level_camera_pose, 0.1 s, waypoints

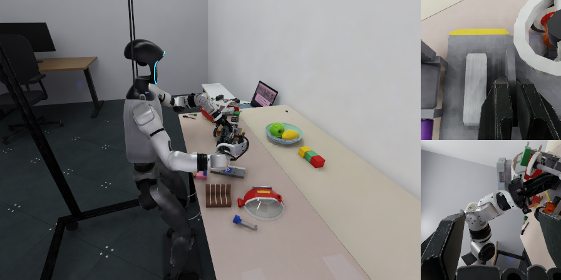R 72 450 779, 15 -19 97, 21 96 16, 60. L 110 540 973, 67 72 -18, -28 2 -96, 6. Camera 587, 0 53 85, 100 0 0
R518613445515481597521596516060 L528635493567572482472502404006

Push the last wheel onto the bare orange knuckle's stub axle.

R518613445515481597522596516061 L528636493568571482471502404000
